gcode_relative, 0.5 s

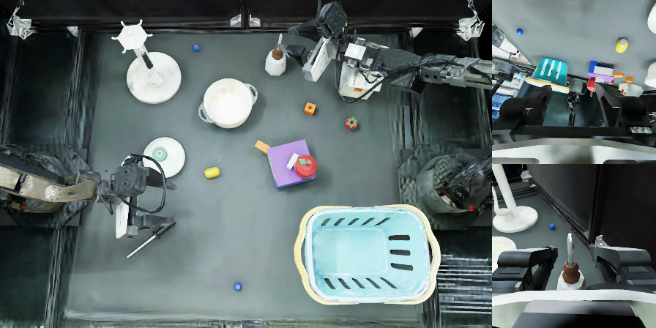R 318 -96 134, 47 81 -35, 87 -50 -1, 36. L -51 150 143, -7 -83 -55, 97 7 -23, 61. Camera -120 0 850, 21 0 -98, 0 -100 0

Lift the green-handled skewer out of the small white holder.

T1 G91 G1 X4.1 Y8.9 Z-3.7 A0.0 B0.0 C0.0 S36.4
